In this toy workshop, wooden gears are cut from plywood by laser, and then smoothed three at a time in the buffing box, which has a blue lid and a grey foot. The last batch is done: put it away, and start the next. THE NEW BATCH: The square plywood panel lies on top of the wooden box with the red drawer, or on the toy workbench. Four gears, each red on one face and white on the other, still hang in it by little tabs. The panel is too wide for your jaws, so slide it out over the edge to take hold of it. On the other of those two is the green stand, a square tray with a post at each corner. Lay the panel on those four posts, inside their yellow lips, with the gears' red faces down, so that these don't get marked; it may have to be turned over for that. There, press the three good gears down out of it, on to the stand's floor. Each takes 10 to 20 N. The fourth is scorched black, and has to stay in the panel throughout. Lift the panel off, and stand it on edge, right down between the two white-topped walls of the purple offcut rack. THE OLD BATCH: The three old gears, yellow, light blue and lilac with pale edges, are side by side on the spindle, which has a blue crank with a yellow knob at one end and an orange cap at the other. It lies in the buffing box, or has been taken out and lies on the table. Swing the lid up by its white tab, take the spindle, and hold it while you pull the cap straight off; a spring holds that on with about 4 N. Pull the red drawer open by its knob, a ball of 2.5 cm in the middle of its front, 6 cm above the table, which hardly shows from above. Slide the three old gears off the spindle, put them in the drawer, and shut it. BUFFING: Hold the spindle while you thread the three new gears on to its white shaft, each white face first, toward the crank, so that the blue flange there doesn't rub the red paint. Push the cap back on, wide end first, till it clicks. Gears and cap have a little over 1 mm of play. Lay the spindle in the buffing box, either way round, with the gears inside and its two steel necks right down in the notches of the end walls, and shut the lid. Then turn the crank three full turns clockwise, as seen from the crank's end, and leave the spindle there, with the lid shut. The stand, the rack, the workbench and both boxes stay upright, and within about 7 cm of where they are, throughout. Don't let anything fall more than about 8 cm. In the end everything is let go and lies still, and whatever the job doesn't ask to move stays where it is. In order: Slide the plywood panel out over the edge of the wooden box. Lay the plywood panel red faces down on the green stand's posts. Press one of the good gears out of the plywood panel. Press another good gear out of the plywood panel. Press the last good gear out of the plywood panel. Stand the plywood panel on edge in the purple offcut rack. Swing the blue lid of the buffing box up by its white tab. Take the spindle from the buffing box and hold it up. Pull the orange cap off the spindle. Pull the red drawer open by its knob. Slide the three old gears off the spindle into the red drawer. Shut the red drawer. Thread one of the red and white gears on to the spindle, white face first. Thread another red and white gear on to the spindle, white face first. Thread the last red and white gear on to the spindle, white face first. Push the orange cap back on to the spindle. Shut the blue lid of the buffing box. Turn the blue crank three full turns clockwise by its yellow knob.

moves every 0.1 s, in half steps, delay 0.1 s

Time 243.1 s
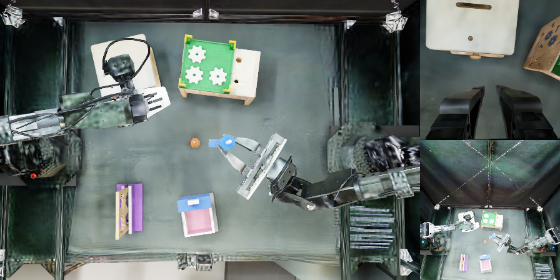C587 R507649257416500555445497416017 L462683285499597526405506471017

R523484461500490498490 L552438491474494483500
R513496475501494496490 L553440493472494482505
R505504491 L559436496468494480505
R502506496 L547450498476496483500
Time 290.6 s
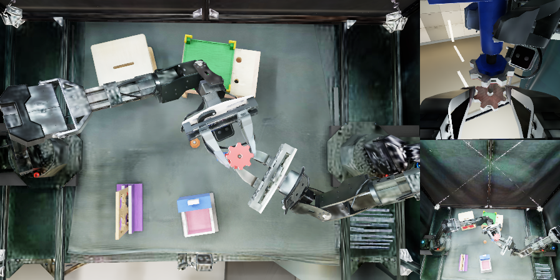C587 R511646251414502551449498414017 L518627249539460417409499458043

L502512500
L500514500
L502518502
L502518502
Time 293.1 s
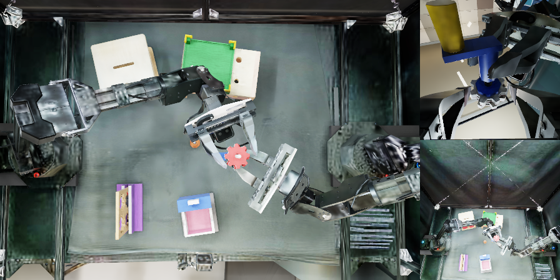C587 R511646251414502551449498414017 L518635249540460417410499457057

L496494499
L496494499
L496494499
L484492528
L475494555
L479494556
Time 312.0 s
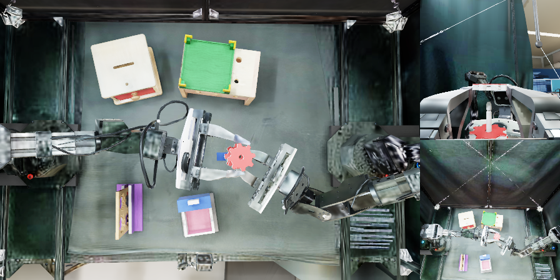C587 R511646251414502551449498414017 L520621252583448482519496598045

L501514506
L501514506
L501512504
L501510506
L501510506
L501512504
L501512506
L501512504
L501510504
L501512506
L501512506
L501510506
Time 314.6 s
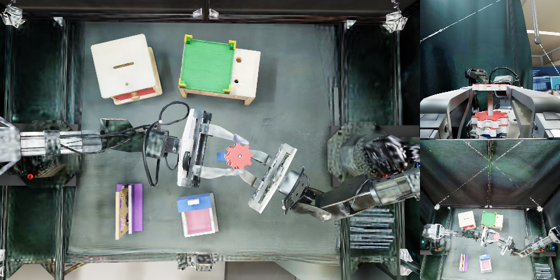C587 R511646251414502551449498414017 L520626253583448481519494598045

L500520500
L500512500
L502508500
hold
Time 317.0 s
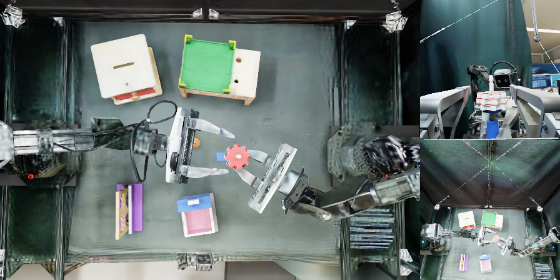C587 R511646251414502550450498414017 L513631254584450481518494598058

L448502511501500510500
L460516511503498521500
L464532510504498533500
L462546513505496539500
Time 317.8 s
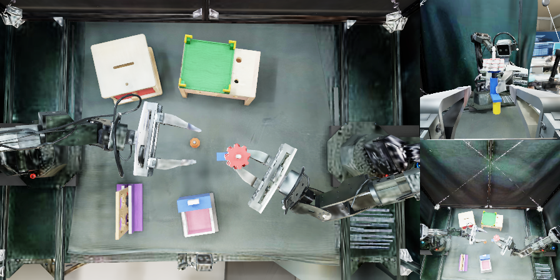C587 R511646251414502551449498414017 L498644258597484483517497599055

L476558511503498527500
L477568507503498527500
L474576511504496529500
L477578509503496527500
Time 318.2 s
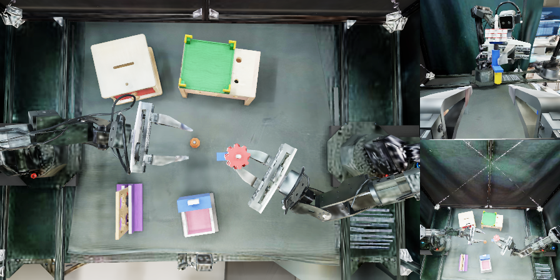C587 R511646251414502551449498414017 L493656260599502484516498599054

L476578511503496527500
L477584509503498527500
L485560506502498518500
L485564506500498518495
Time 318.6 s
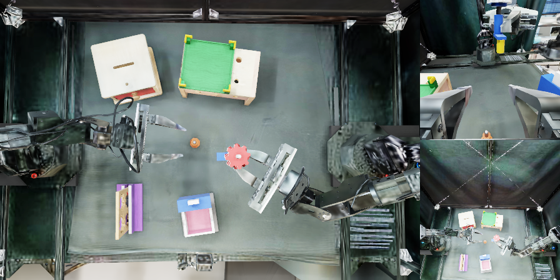C587 R511646251414502551449498414017 L490668261598517486514498599054

L485572506499498520495
L481584508501498522500
L485562506502498516500
L487560506502498516500
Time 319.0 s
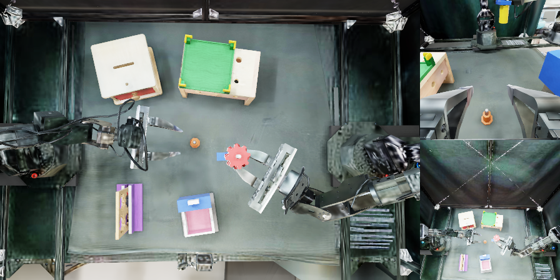C587 R511646251414502551449498414017 L487680262595528487514499599049

L485572506502498518500
L481584508501498520500
L487560504500498514500
L491556505498498514500
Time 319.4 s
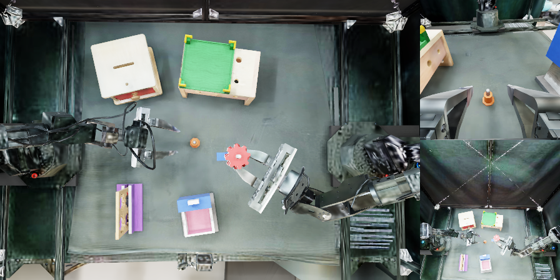C587 R511646251414502551449498414017 L484692263592538489513498599049

L494560503500498514500
L496562501500498514500
L498550502499498510500
L498534498499500506500
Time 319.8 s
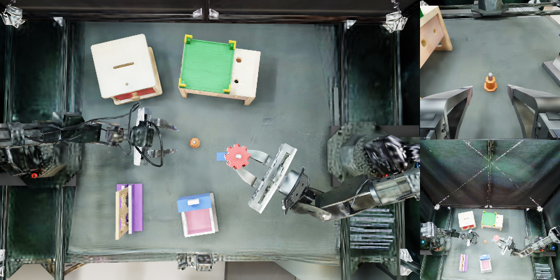C587 R511646251414502551449498414017 L483702264589546491511499599049

L509522495
L515518494
L521514493500502500500
L523508495
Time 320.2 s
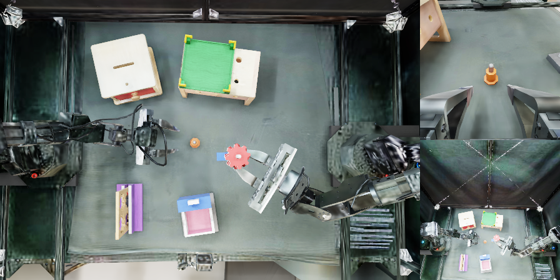C587 R511646251414502551449498414017 L483707264587548491510499599049

L521506493
L521506495
L521506495500502500500
L519502494
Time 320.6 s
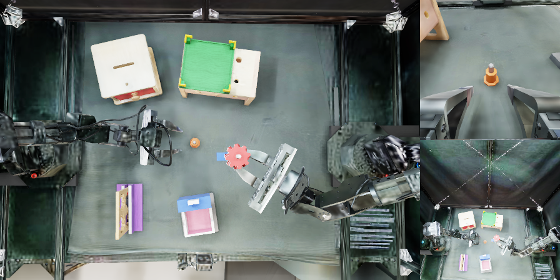C587 R511646251414502551449498414017 L486709264587549491510500599049

L515500494
L511498493
L509496495
L509496495
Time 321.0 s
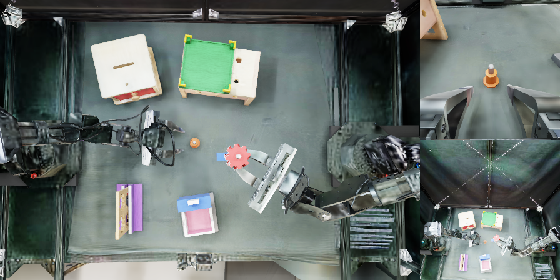C587 R511646251414502551449498414017 L487710264586549491510500599049

L509496495
L509496495
L509496495
L507498495
L506496497
L506496497
L504496497
L506496497
L506496497
L504496497
L506496497
L504496497
L504496497
L504496497
L504496497
L506496497
L504496499
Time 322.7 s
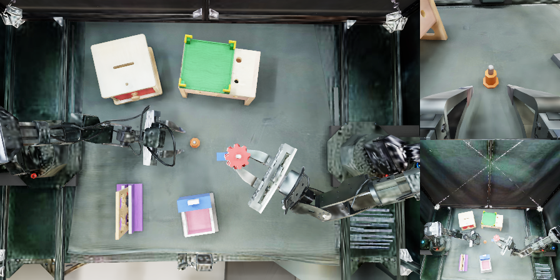C587 R511646251414502551449498414017 L487710264587549491511500599049

L504498499
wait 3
L523510497500502498500
L543522497500506498500
L549526496
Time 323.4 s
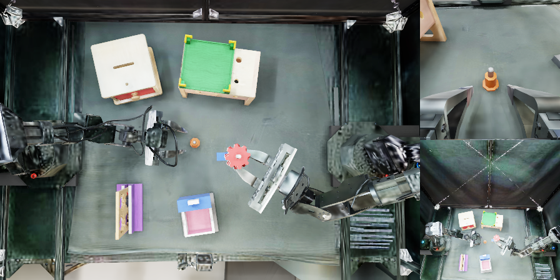C587 R511646251414502551449498414017 L490711264587549490512500599049

L547526496
L529516494
L513506496
L504498501
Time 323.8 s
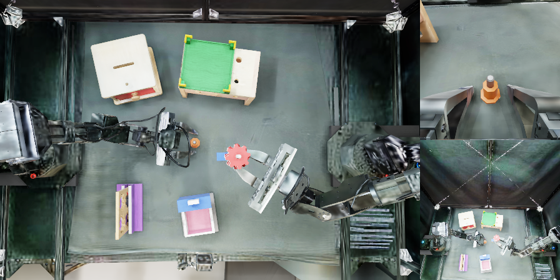C587 R511646251414502551449498414017 L496715263587549488513500599049

hold
L502496502500500500460
L500498500500500500460
L502498500500500500466
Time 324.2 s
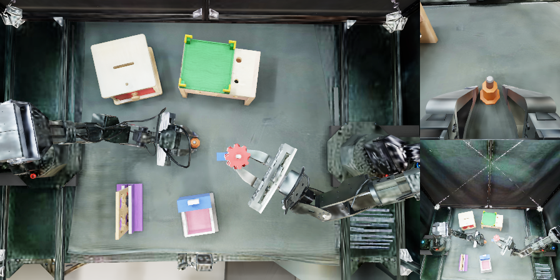C587 R511646251414502551449498414017 L496715263587549488514500599027

L500498502500500500481
L500498500500500500481
L502498502500500500481
L502466502
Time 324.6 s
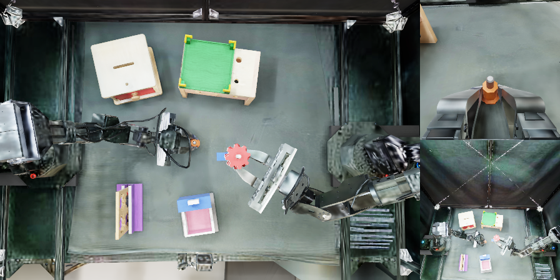C587 R511646251414502551449498414017 L497715263587549488514499599020

L501434504
L510406515503496494490
L521398527507494491490
L533392541510490485490
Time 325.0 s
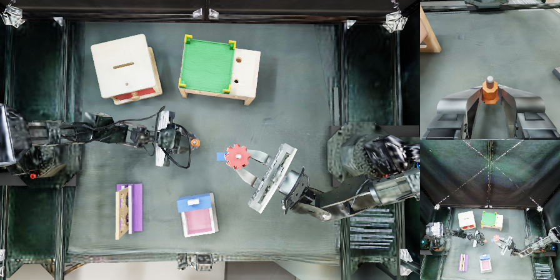C587 R511646251414502551449498414017 L497706263587549488514500599020

L543386554510486483490
L548380563510482481490
L548376563511482479490
L543372558511482479490
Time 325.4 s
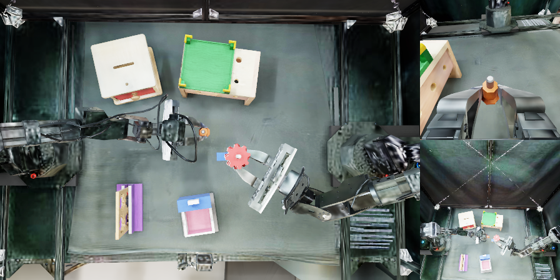C587 R511646251414502551449498414017 L504688270591541497507493600020

L541368556511484479490
L536364553509484479490
L532362550509484481490
L527358544509484481490
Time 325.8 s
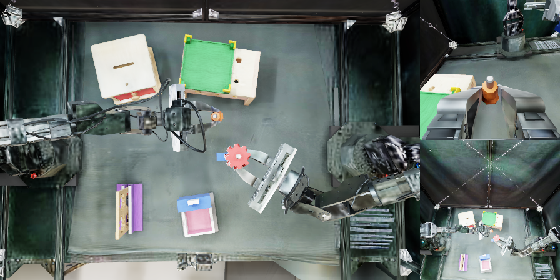C587 R511646251414502551449498414017 L511667278595531507497487599020

L525358540507484481490
L522354533503486480490
L518354529500486482490
L518350518502488484490
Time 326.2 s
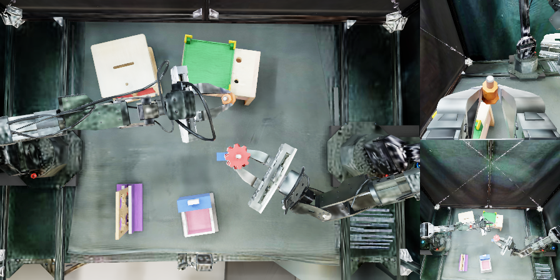C587 R511646251414502551449498414017 L516646285596522516487485598020

L517350512500488486490
L518352498498488488490
L522350489497490490490
L529366463496494501490
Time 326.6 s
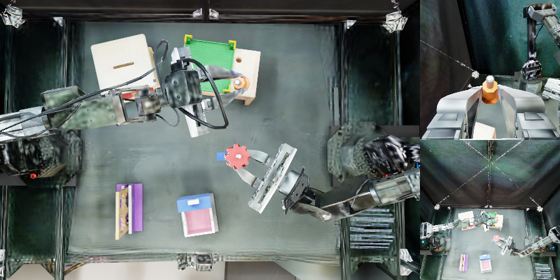C587 R511646251414502551449498414017 L520623286596517522480488597020

L534388442487498510490
L524436420484504518490
L511470415485508522490
L502492422487510523490
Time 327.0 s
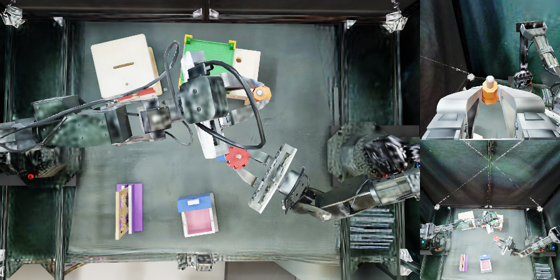C587 R511646251414502551449498414017 L525608276594525521480494598020

L488502424489512523490
L479506431491512519490
L478508439494510517490
L478504451496508514490
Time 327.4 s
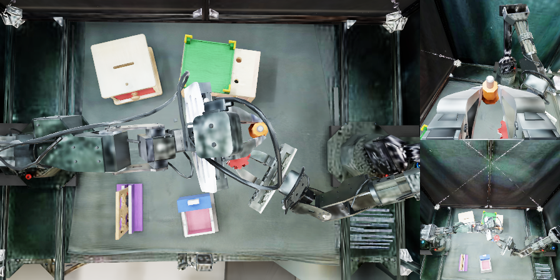C587 R511646251414502551449498414017 L524610263591540512488498599020

L484496470499504508490
L486498480499504504490
L486502484
L485504488500502502490
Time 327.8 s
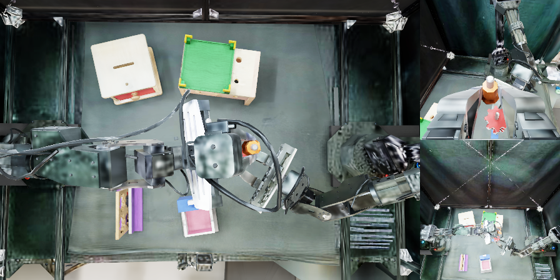C587 R511646251414502551449498414017 L523613257588546509491499600020

L485504488
L485502490500502502490
L485502490
L485500492500502502490
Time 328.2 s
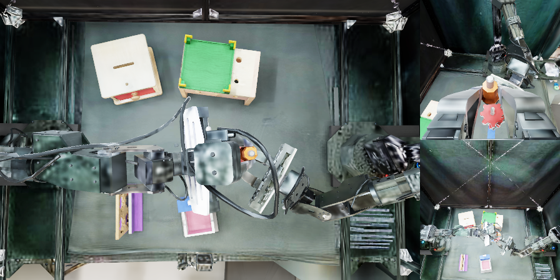C587 R511646251414502551449498414017 L522615255587548507492499600020

L485500490
L486496496
L488492498
L490488501
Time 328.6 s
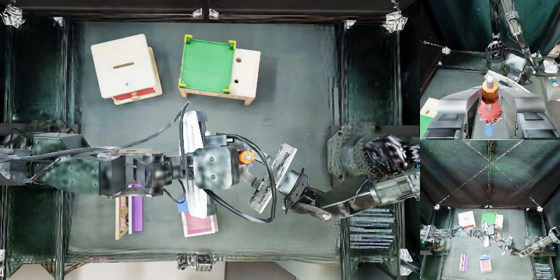C587 R511646251414502551449498414017 L521617253587550506493499600020

L490488501
L492488503
L492488503
L492488501
L492488501
L492488501
L492488501
L492492501
L496496501
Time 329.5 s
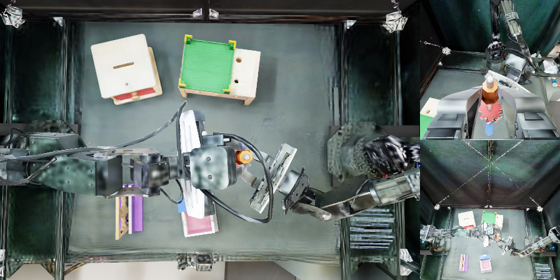C587 R511646251414502551449498414017 L520616253587549506493499600020

L498496500
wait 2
L498506500498500502490
L498512500
L498516500
L498516502498500502490
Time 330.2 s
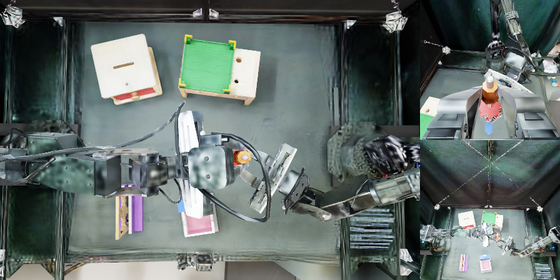C587 R511646251414502551449498414017 L520617253587549506493500600020

L500516502
L498516504496500501490
L499512504
L499506504
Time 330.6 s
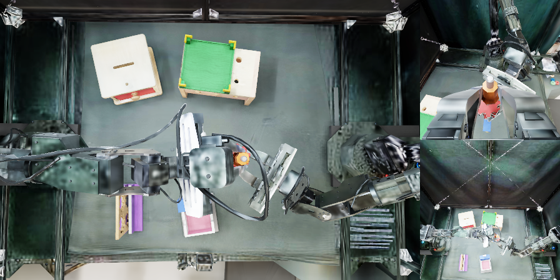C587 R511646251414502551449498414017 L519620252586550505494501600020

L499502508
L499500508
L499498508
L499500510
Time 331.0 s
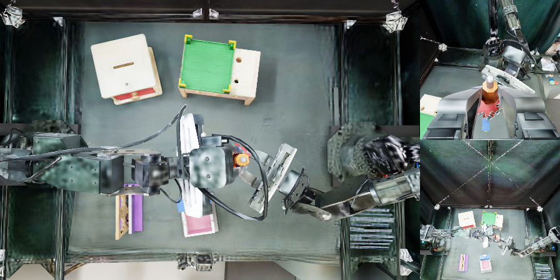C587 R511646251414502551449498414017 L519621252586550504494502600020

L499498510
L499500510
L501500510
L501500510
L499500506
L499500504
L499498504
L499498504
L501500504
L499498504
L499498504
hold
L499498504
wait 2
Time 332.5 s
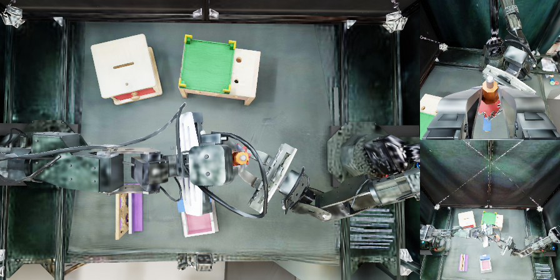C587 R511646251414502551449498414017 L519621253586550505494502600020

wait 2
L500506502
L498510502500500502490
L498512502
L498514502
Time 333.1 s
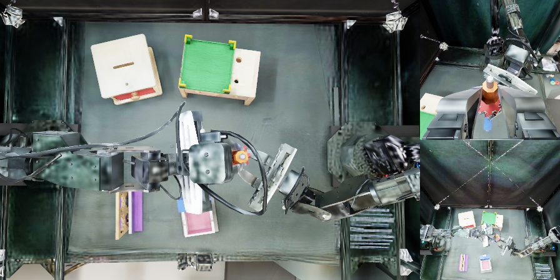C587 R511646251414502551449498414017 L519622253586551505493502600020

L498516500
L500518500
L500516502
L500520502
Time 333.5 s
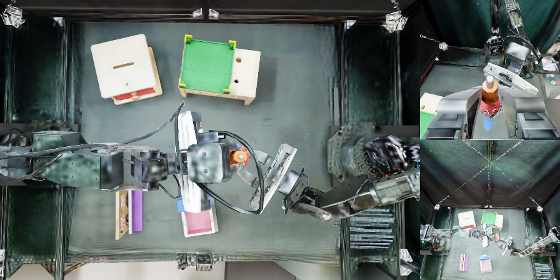C587 R511646251414502550450498414017 L519623253587550504494502600020

L500526500
L500530500
L500530500
L500534498499500506490
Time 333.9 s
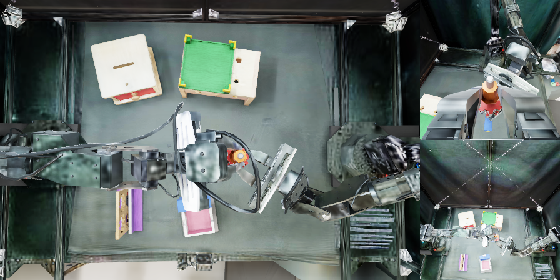C587 R511647251414502550449498414017 L519624253587548504494502600020

L500536498499500508490
L500534498499500506490
L502526498
L500526500
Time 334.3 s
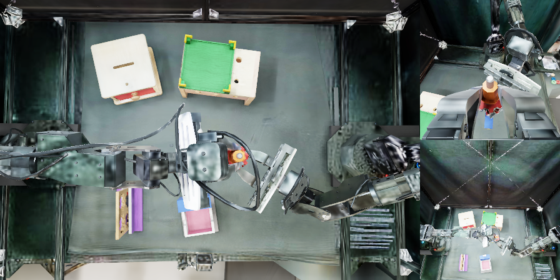C587 R511647251414502550450498414017 L519627253587550504494502600020

L500530500
L500530498
L500526498
L500526498
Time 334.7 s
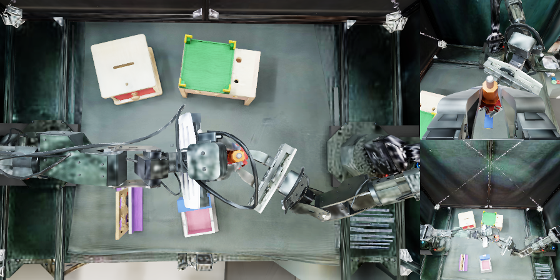C587 R511647251414502551449498414017 L519629253587549504494502600020

L500524498
L500524498501500506490
L500524498501500506490
L500522498501500506490
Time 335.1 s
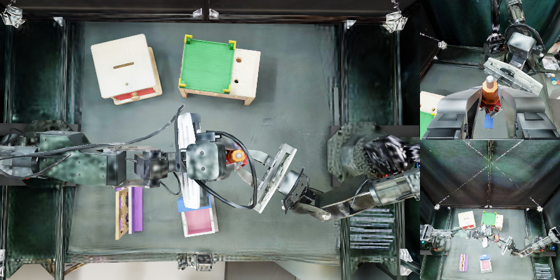C587 R511647251414502551449498414017 L519629254587548504494502600020

L502522498501500506490
L500522498499500506490
L500522498499500506490
L502522498501500506490
L500522498499500506490
L500522498501500506490
L502524498501500506490
L500522498499500506490
L502524498501500506490
L500524498501500508490
L500524498501500508490
L502524498499500506490
L500522498499500506490
L502522498499500506490
L500524498501500508490
L502524498501500506490
L502524498501500506490
L502522498501500506490
L500524498501500508490
L500524498501500508490
L502524498501500506527
L502524498501500506527
L502522498499500506522
R498506500 L502518496
R498508500 L504518499
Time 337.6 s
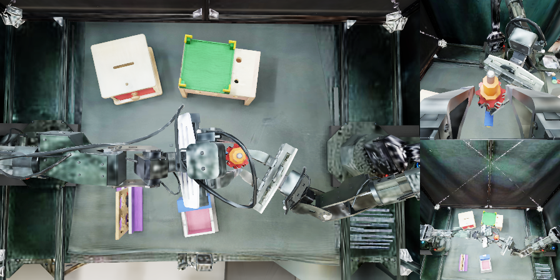C587 R511646251414501550450498414017 L518630254587550504494502600046

R498506500 L504516499
R498508500 L504516499
R498506498 L480498497502500502500
R498508498 L458478497
R498506500 L456468496500500498500
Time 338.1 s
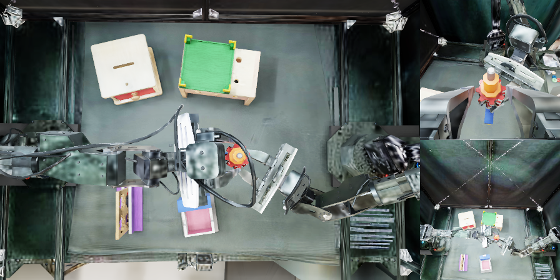C587 R511646251414501550450498414017 L516630254586551505493502600046

R498506500 L454458494
R498508498 L449452489501502496500
R498506498 L443444487
R500512484501500490490 L447440489
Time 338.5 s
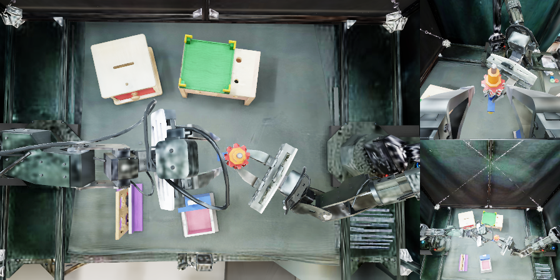C587 R511646251414501550450498414017 L508622254587549505493503600046

R500520466502500482490 L453436492
R500518450503500478490 L457426492
R500526437504500468490 L456420494
R501530428505502462490 L457422490
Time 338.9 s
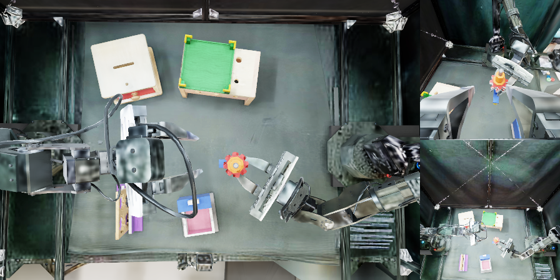C587 R512648246415508551449505414017 L499611254587549505493503600046

R500526439502500470490 L469440492
R502526436502500468490 L485466490
R503530432503502462490 L499486492
R501524446502500472490 L503492490
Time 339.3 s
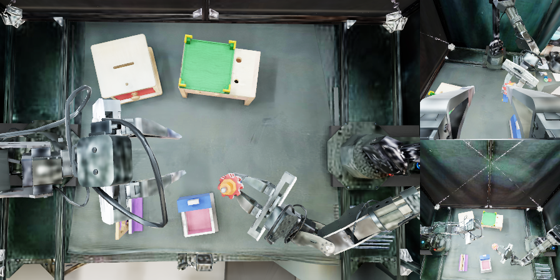C587 R512653235418524553451519415017 L494603254587549505493503600046

R501526442502500470490 L503494492
R500530437505500462490 L503496492
R501534432506500456490 L503496492
R501534428504500454490 L503496492
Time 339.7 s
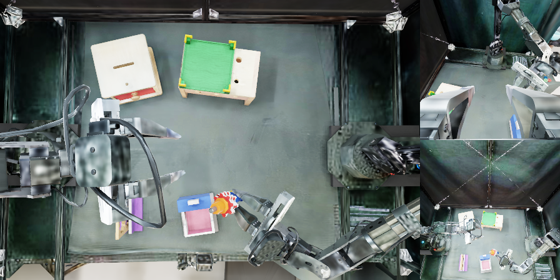C587 R512659226426538555455532417017 L494603254587549505493503600046

R500534437504500454490 L505498491
R499534445504502454490 L503496490
R498534451504502456490 L505498493
R498532455504500456490 L504498497
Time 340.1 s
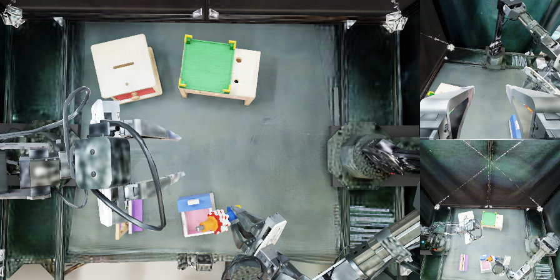C587 R512666217440555558466548419017 L494602253587549505493503600046

R497532463502500456490 L504498497
R494532471502502456490 L504498497
R490530483504502456490 L504498497
R487528490504504456490 L504498497
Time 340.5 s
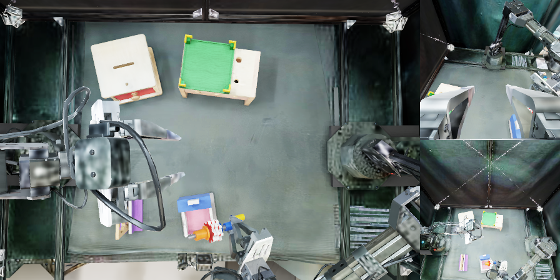C587 R513673211457567561482559421017 L494602253587549505493503600046

R489528493504502456490 L504498497
R488528496504502456490 L504498497
R488530498503502458490 L504498497
R488532500503504460490 L502500496
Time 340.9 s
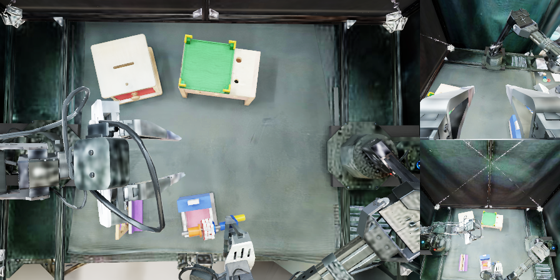C587 R513680210478573565499566425017 L494602253587549504493503600046

R490522501501504474490
R492520499498502488490
R494518497 L502504500
R495520495 L502504500
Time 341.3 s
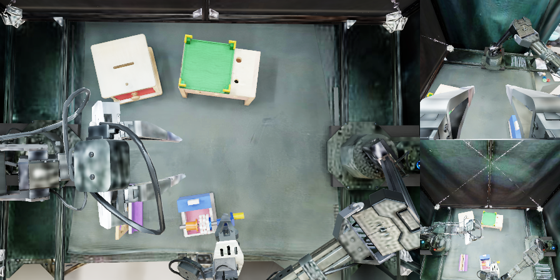C587 R512685211491574567508567426017 L494602253587548504494503600046

R494518499
R496520501498500500490
R498520502
R498520502
